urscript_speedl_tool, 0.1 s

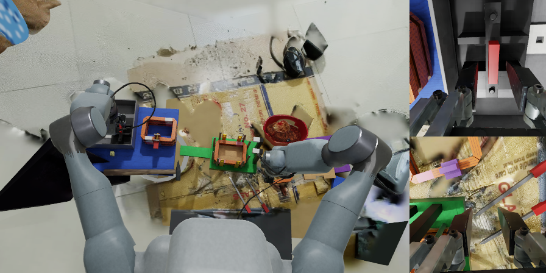R 285 1369 286, 1 100 0, -11 0 -99, 29. L -354 1306 494, 1 100 0, -100 1 3, 30. Camera 1518, 1 95 33, 100 -1 0

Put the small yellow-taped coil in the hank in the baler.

speedl(in_tool([-0.004, -0.003, -0.002, 0.00, 0.00, 0.00]), a=5) # right
rq_move(179) # right
speedl(in_tool([0.098, 0.040, -0.146, -0.05, -0.42, -0.03]), a=5) # left
rq_move(165) # left
